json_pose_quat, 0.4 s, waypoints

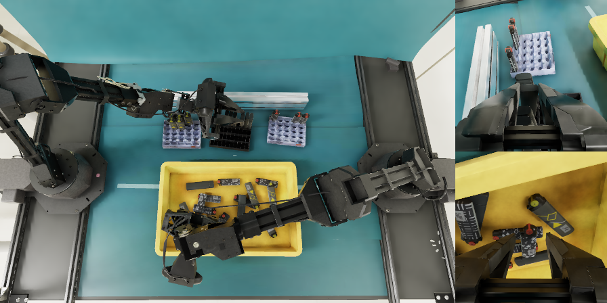R -115 99 40, 30 2 -95, 22 97 9, 33. L 158 -20 97, -5 -93 -36, -98 11 -15, 20. Camera -158 24 806, 29 -1 -96, 0 -100 1
{"right": {"position": [-0.115, 0.099, 0.040], "rotation": [0.149, 0.119, 0.981, 0.026], "gripper": 0.033}, "left": {"position": [0.158, -0.020, 0.097], "rotation": [0.378, 0.515, -0.643, 0.422], "gripper": 0.020}}

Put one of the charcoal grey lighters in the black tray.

{"right": {"position": [-0.114, 0.098, 0.026], "rotation": [0.151, 0.123, 0.981, 0.018], "gripper": 0.032}, "left": {"position": [0.161, -0.021, 0.096], "rotation": [0.401, 0.534, -0.634, 0.390], "gripper": 0.006}}
